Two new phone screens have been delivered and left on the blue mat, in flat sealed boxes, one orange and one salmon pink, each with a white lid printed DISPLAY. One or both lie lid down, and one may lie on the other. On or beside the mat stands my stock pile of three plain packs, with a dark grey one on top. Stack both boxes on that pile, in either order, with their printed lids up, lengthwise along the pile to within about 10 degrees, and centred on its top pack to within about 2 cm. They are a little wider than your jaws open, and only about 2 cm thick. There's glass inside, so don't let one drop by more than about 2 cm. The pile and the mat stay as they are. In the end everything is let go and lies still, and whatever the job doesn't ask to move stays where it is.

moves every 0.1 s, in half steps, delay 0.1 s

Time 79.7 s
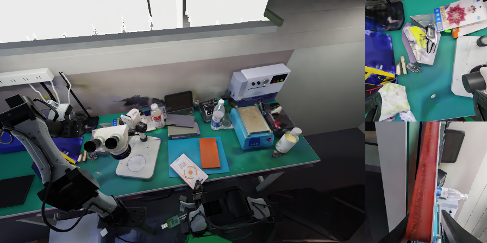C552 R512709318491512599485402510033 L379638348497587549600501504098

R496520498
R496512498
R499506486
R504502472
R505500459
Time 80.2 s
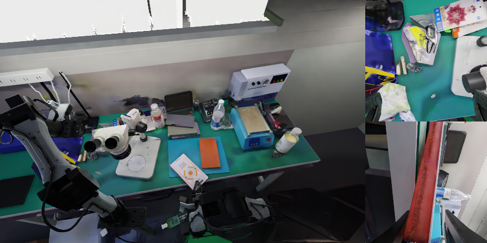C552 R510711316489512599487401510037 L379638348497587549600501504098

R513496461
R522494470496508498500
R525494484496512498500
R523496488498512496500
R521498486498512496500
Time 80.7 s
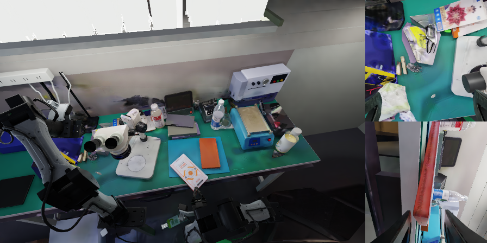C552 R510711310486511598488401509037 L379638348497587549600501504098

R519498484498510496500
R519498482496510496500
R519496482496510498500
R519498486498510496500
R517500493498510496500
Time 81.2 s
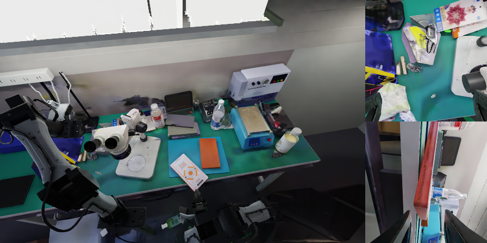C552 R510710307487511598488401510037 L379638348497587549600501504098

R518500498498510496500
R518500500498510496500
R516500501498510496500
R516500501498510496500
R512500499498508496500
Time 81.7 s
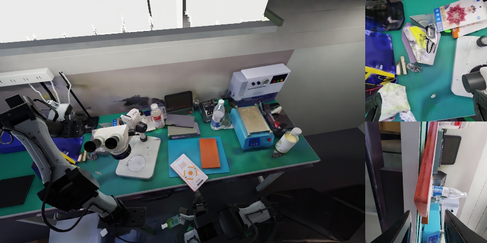C552 R511710306489512599488401510037 L379638348497587549600501504098

R508502499500506496500
R504502500
hold
hold
hold
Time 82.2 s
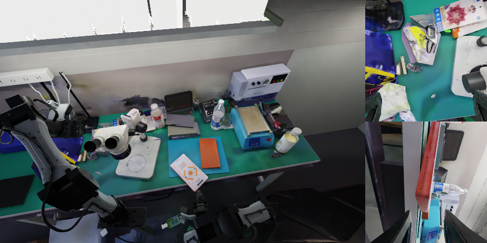C552 R513710306492512599487401511037 L379638348497587549600501504098

hold
R498464498486498505500
R498430496475496508500
R496398496461498517500
R485386493452498524500
R485408507451498518500
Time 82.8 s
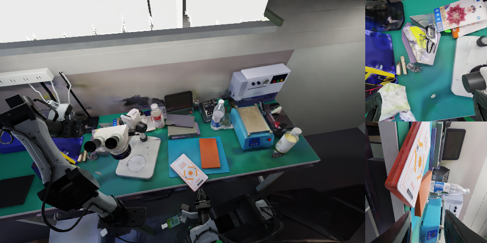C552 R513698306490523597493403523037 L379638348497587549600501504098

R490430523453500512500
R490458543454508502505
R482474552454512498505
R473486560451516496508
R463484565450516500505
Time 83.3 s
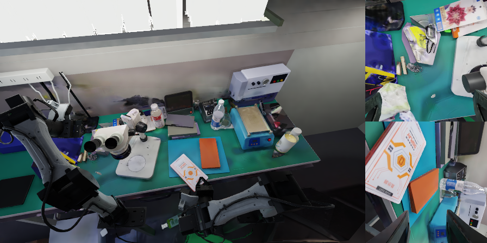C552 R513686312496550586501414550042 L379638348497587549600501504098

R462482569450516504507
R462480571450514506505
R460482574451510510508
R462488575451506512505
R470498551465500511500
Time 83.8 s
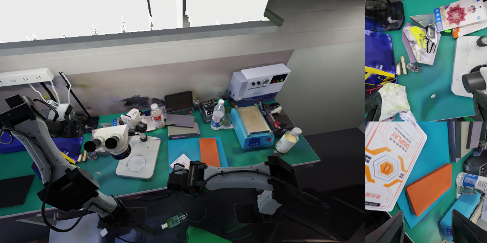C552 R509682330510576564514435575055 L379638348497587549600501504098

R466498551465496515506
R463496559464496521506
R459490558472496522500
R460488572470500527505
R456490570468496529505
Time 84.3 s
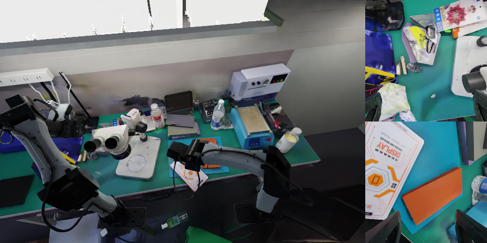C552 R508683341509589545521454586063 L379638348497587549600501504098

R453488560474496526500
R460490572477494532506
R458490572477492536506
R457490566483490536500
R455488580487490539506
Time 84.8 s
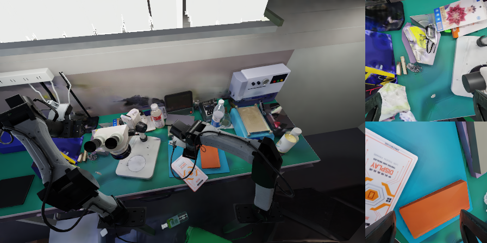C552 R505683354498596527529475592070 L379638348497587549600501504098

R451490584490488545506
R449486581494488545500
R449486591494488549506
R446484595494486551506
R443480589498488548500
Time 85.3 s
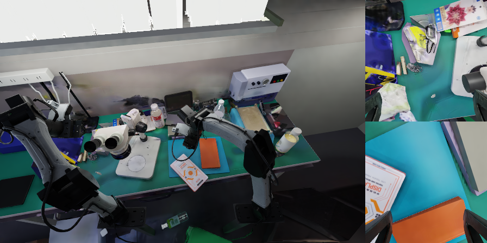C552 R502686366481597514532492595081 L379638348497587549600501504098

R446484595506486552506
R448484595512484553506
R451478580516484547500
R450478593522484550505
R448474603527484554505
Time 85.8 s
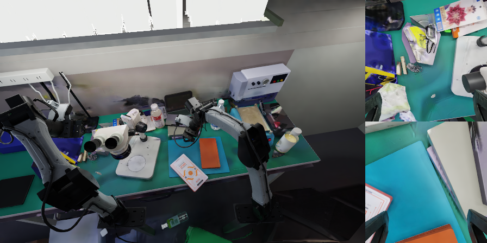C552 R498689378461592510530503595089 L379638348497587549600501504098

R451470588526486546500
R456474598528486548505
R453472604530484552505
R455466590530486546500
R461470590528488542500
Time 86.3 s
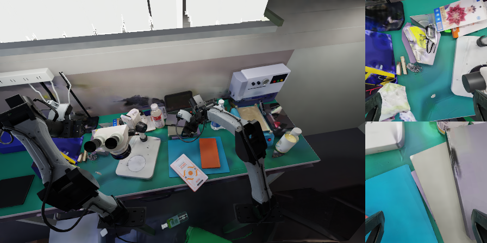C552 R494693390443581512526504596096 L379638348497587549600501504098

R463470583525486538500
R463470581525486532500
R470476577522488526500
R477480566518488521500
R479482560515488517500
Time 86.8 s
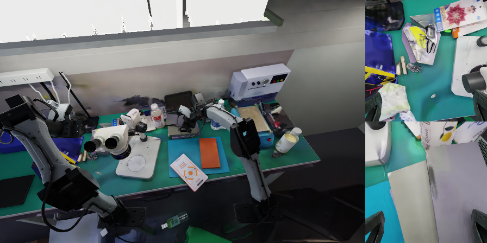C552 R490695400434574512522504597096 L379638348497587549600501504098

R483486556513488515500
R488490547511490513500
R491492541511490511500
R495486533511492511500
R495482531513492513500
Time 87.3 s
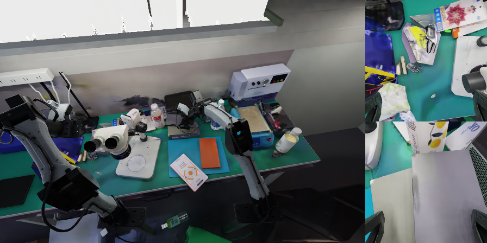C552 R488698406433574510519505598096 L379638348497587549600501504098

R495482533513492513500
R491482539513494513500
R491486541513494513500
R495488535511494511500
R496486528511494511500
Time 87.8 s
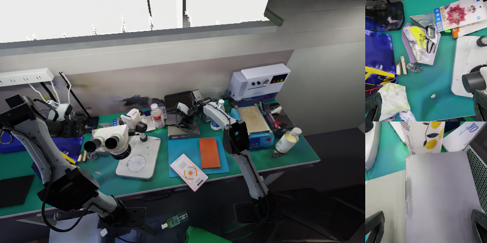C552 R487699408432573508518506598096 L379638348497587549600501504098

R498480526513494511500
R498476524513494511500
R496474526515496513500
R496474526515496513500
R496478526515496513500
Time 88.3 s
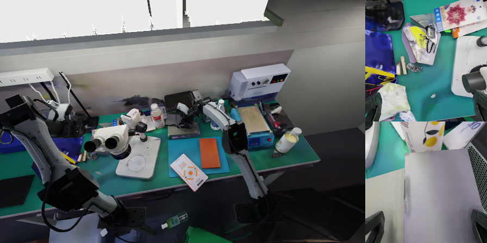C552 R487700408432573507517506598096 L379638348497587549600501504098

R496476524515496511500
R496480520513498509500
R495486510508498505500
R494490504504498504500
R496492500
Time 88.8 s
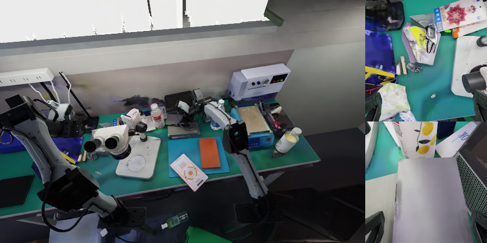C552 R487698411429569510516501599096 L379638348497587549600501504098

R498494498
R498494500
R498496500
R500496500
hold
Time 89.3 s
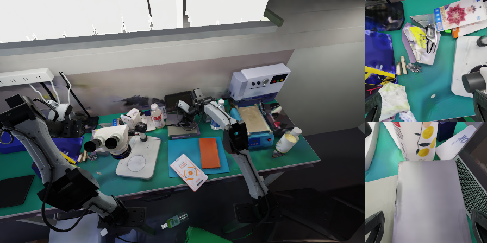C552 R487697412428569510515501599096 L379638348497587549600501504098

hold
hold
R500504500
R500508502
R500512504
R500520504
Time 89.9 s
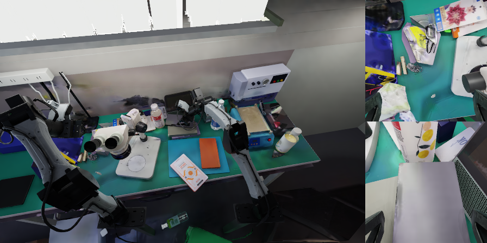C552 R487696412428569511515500599096 L379638348497587549600501504098

R500520504
R502524502
R502524500
R504524500
R504524500
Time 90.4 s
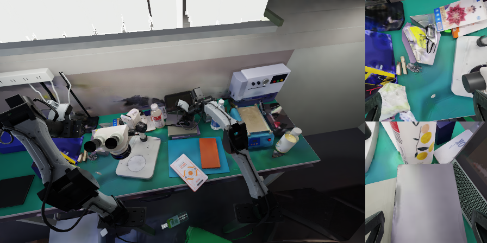C552 R486696412428568511515500599096 L379638348497587549600501504098

R504524500
R504522500
R504516500
R502508500
R502504500
hold
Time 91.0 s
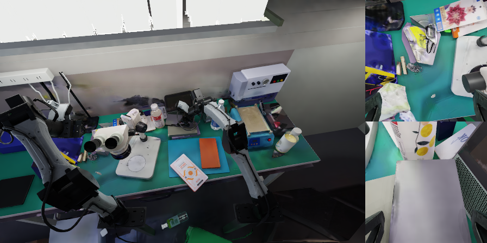C552 R486698412428569510515501599096 L379638348497587549600501504098

hold
hold
hold
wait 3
R500496500
R500502500
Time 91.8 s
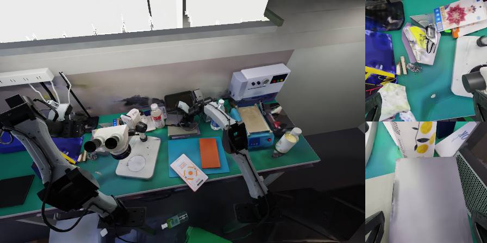C552 R487699412428569510515502599096 L379638348497587549600501504098

R500506500
R498504502
R498502504
R498504504
R498506504
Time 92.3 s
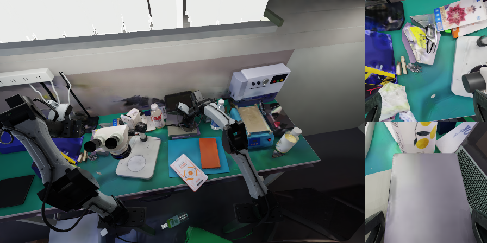C552 R487702412429569509515502599096 L379638348497587549600501504098

hold
R498496504
hold
hold
hold
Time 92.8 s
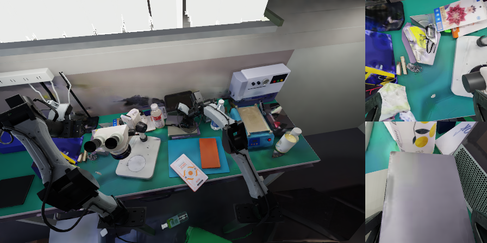C552 R487703412428569510515501599096 L379638348497587549600501504098

hold
R500498502
R502496504
R502496504
R500496504
R500498504
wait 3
